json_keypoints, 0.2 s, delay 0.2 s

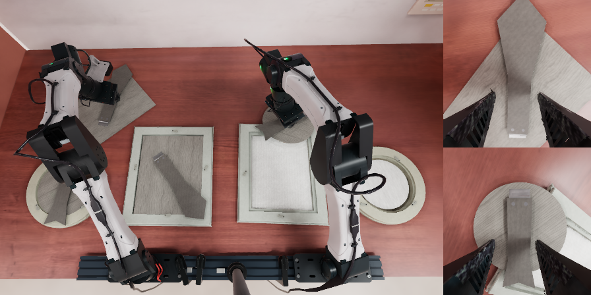R 440 -159 45, -2 -25 -97, -88 -46 14, 66. L 532 430 36, 33 -5 -94, -19 -98 -2, 66. Camera 64 34 795, 34 1 -94, 0 -100 -2
{"right": {"points": [442.7, -129.6, 161.4, 477.7, -139.5, 39.3, 402.3, -178.7, 50.9]}, "left": {"points": [493.0, 435.9, 148.8, 523.8, 387.9, 34.9, 540.4, 472.1, 36.2]}}

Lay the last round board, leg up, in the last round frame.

{"right": {"points": [439.5, -130.7, 148.6, 472.5, -142.2, 25.9, 397.0, -182.3, 40.0]}, "left": {"points": [490.5, 434.4, 131.0, 518.4, 384.8, 16.7, 535.3, 470.1, 16.9]}}
